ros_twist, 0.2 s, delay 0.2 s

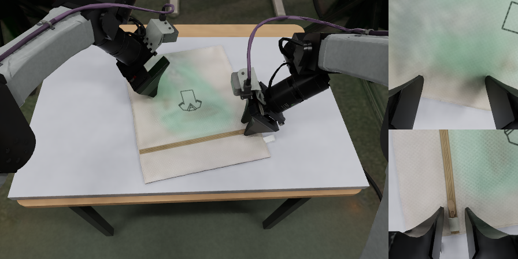R 382 -207 50, -6 71 -70, 100 7 -1, 30. L 523 32 53, 23 -50 -83, -89 -45 3, 87. Camera 47 -49 589, 52 -5 -85, -5 -100 4

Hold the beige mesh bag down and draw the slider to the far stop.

right_twist: {linear: {x: 0.000, y: 0.000, z: 0.000}, angular: {x: 0.00, y: 0.00, z: 0.00}}
right_gripper: {position: 0.030}
left_twist: {linear: {x: 0.000, y: 0.003, z: -0.004}, angular: {x: 0.00, y: 0.00, z: 0.00}}
left_gripper: {position: 0.087}
